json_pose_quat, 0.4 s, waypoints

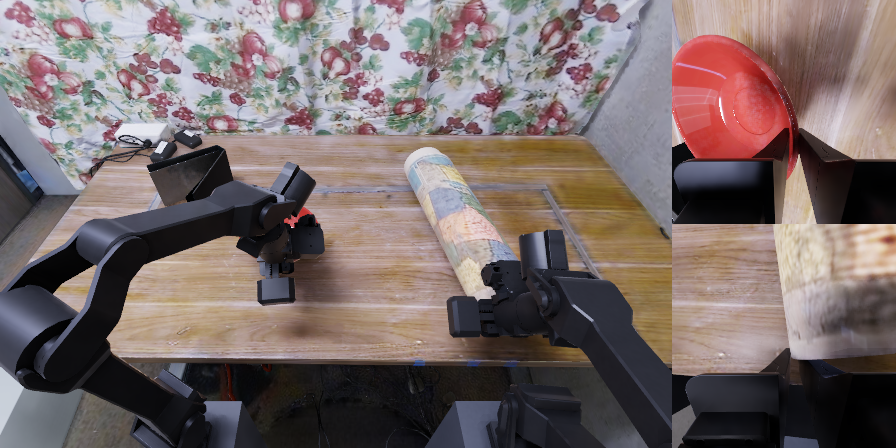R 181 -242 66, 41 11 -91, 4 -99 -10, 5. L 294 130 97, 39 3 -92, -91 -9 -40, 6. Camera -142 15 651, 69 1 -72, 0 -100 -1
{"right": {"position": [0.181, -0.242, 0.066], "rotation": [0.054, -0.976, -0.011, -0.211], "gripper": 0.005}, "left": {"position": [0.294, 0.130, 0.097], "rotation": [0.148, -0.726, 0.657, -0.137], "gripper": 0.006}}

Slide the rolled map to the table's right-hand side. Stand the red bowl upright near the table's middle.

{"right": {"position": [0.221, -0.347, 0.067], "rotation": [0.037, -0.974, 0.067, -0.215], "gripper": 0.000}, "left": {"position": [0.347, 0.052, 0.086], "rotation": [0.125, -0.600, 0.773, -0.160], "gripper": 0.000}}
